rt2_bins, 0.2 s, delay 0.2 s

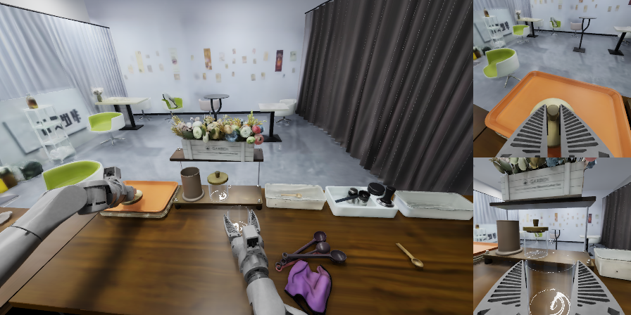R 597 25 79, 98 19 -5, 19 -98 0, 94. L 724 496 102, 78 25 -57, 30 -95 0, 22. Base. Camera 54 22 609, 89 1 -46, 0 -100 -2

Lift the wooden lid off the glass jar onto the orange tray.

0 128 128 125 127 129 130 25 128 128 128 128 128 128 221 128 128 128
